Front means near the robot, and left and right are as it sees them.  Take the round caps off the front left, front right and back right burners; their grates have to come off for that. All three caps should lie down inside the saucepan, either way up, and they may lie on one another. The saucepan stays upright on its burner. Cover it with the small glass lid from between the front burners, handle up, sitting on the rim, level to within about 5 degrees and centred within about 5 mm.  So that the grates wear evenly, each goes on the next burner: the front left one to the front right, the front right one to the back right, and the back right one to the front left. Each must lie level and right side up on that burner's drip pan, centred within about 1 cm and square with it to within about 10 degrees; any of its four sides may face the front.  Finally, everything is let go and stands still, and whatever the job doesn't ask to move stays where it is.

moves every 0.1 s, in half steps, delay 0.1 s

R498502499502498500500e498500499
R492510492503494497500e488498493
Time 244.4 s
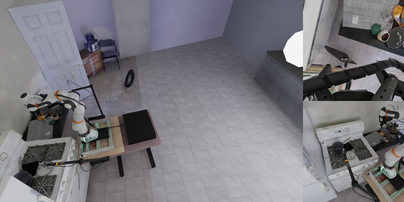C544 R164859567494598517451482585089e288788553

R484520483509486494500e476496483
R473536471512476489500e458496471
R460554462517466486500e440496463
R451572456518458481500e420498457
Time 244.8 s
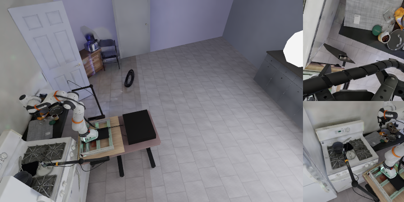C544 R162863562497598521443481580089e284788550

R445592447519450477500e404500457
R441610440516442472500e391506462
R443628429511436469500e378512471
R446640418504432466500e373520482
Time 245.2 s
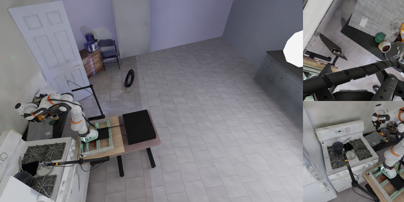C544 R156882548504596528418486556089e269788544

R452648406496428466500e369528493
R461648392488426466500e370534507
R468642380480424468500e374540523
R477628366471424472500e380544540
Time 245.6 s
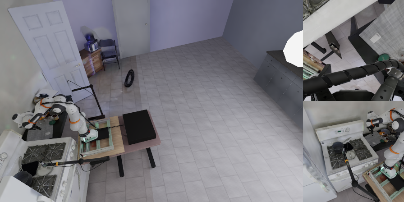C544 R153902533510596527404502528089e254792544

R482610350461424474500e388548557
R482584344454428480500e399550569
R481552346450432487500e411552576
R480520351447438494500e426550581
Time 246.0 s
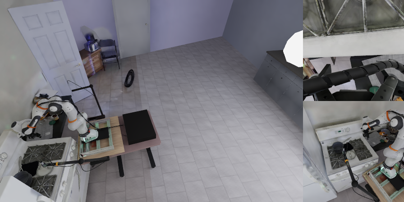C544 R154917506515598510403517485089e240798551

R476492362447446500500e441548583
R476470376449454503500e453544583
R474454395452460507500e464540576
R474450416459468509500e473536568
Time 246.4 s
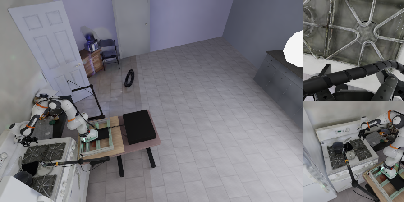C544 R153915489515598491408511462089e233803559

R475452438467476510500e481530558
R479464462475482508500e488522544
R483478479485488506500e492516528
R488490493491492504500
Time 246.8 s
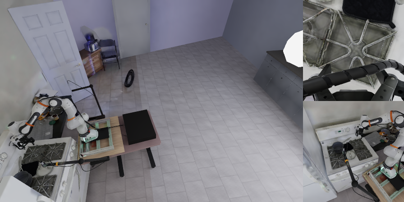C544 R151909481514597479412502452089e231806566

R489494498497496505500
R490496502499496504500
R490494502
R491494504
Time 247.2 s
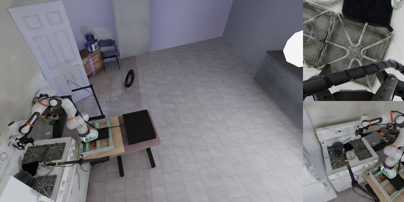C544 R150909481514597478413502451089e230807567

R493494504
R495496503
R497500503
hold
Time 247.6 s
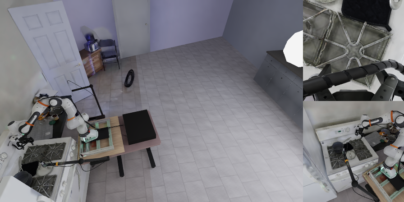C544 R149908481513597478413500451089e230807567

hold
hold
R503524493
R506546488
R510572481
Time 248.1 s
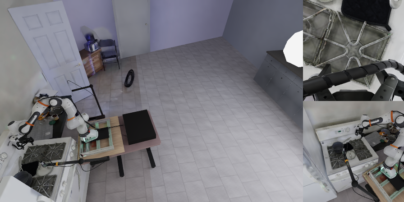C544 R149910481512597478414499450089e229809567

R515592478
R516600474
R516602474
R513588476502506500500
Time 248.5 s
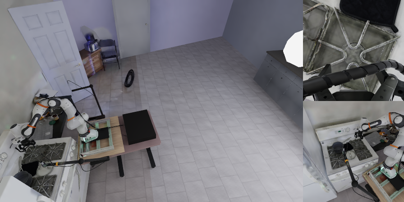C544 R151922478513597477414499449089e225812567

R510574481502506500500
R507556486502506500500
R506546490504506499500
R505536495504506499500
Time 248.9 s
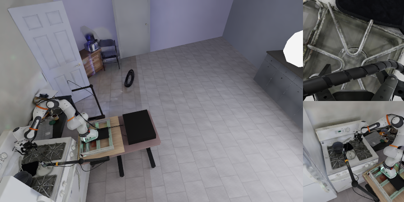C544 R152931475513596476414499449089e221816566

R505530497504506499500
R503522497504506499500
R504516499504506501500
R502512500506506501500
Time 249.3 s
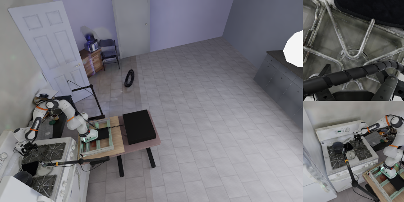C544 R152933474513596476414499449089e219817566

R502512501506506501500
R504512501506504501500
R503512503506504501500
R503508503504504501500
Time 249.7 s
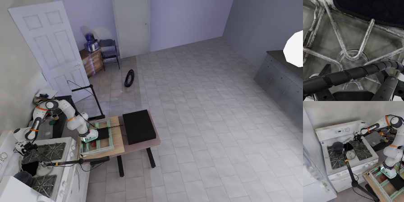C544 R153934474513596476414499450089e219817566

R501504504
R501500504
R499498506
R501496506
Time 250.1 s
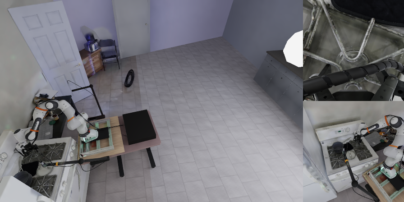C544 R153935474513596477413500451089e219817565

R501496506
R503498503
hold
hold
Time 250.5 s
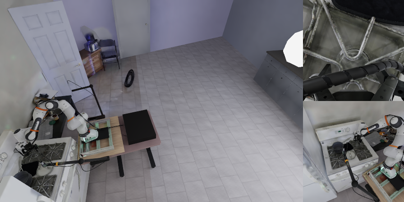C544 R153934475512597478413500451089e219817564

hold
hold
hold
R500500498500500498467
R500500498500500498467
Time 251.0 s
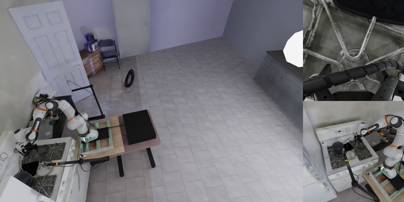C544 R153935475512597478413500451081e220816564

R500500498500500498469
R500500498500500498480
R502500500500498498485
R502500500500498498485
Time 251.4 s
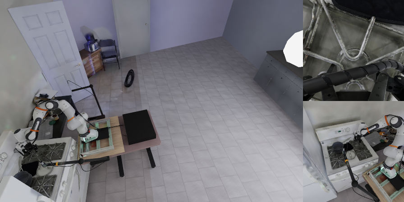C544 R153934475512597478413500451070e220816564

R502500500500498498485
hold
hold
hold
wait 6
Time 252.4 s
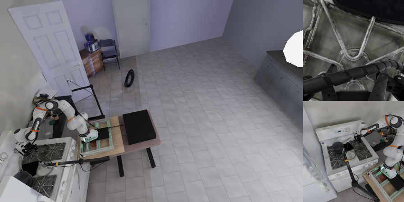C544 R153934475512597478413500450070e220816564

hold
R501500498
R501500498
R501500498
R501502498
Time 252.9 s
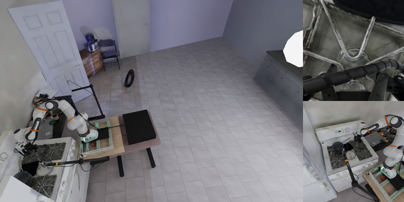C544 R153934475512597478413500450070e220816564

R501502498
R503502497
R503502497
R502484500
R502466500
R500436516
R495408532
R472414584499500506490
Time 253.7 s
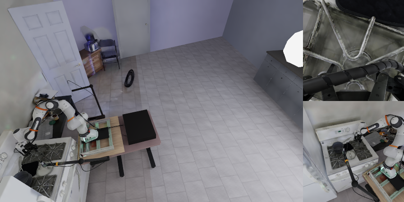C544 R155931475517596477413503451070e221816566

R457430633502500510490
R449454670503500512490
R450470684502500510490
R456476685504498509490
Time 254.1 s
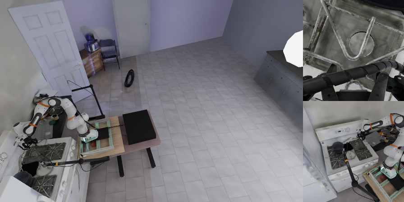C544 R149925496516596476413503451070e227813575

R459478678504498509490
R458474672504496509490
R453472669504496509490
R447472672504496509490
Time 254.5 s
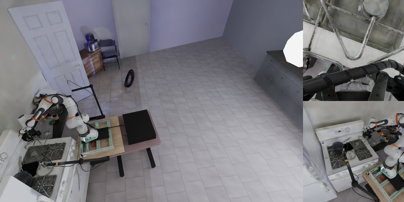C544 R144925526516596476413502450070e233813585

R444474675504496509490
R440484676504496509490
R438490676504498507490
R436530658504498507490
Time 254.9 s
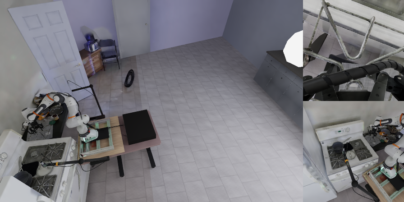C544 R138925551516596476413502450070e235817591

R436566642506496509490
R442612595506496507490
R445642556506496507490
R443650521504496509490
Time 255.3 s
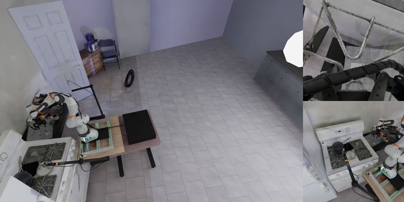C544 R135939566517596476414503450070e232825596

R442646507505498511490
R446614506505498511490
R450582514507500511490
R451548519509500512490
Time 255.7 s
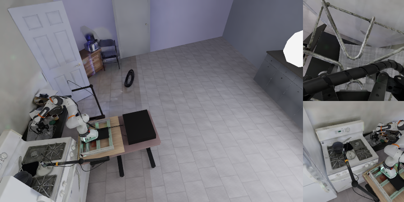C544 R133963563518595474414503449070e223839598

R454524523509500512490
R458506524509500512490
R462498523511500512490
R466492522511498512490
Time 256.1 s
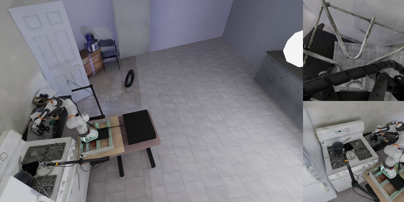C544 R131967563518595474414502449070e221844598

R468490522511498512490
R470488521509498512490
R470486521509498512490
R472486521509498512490
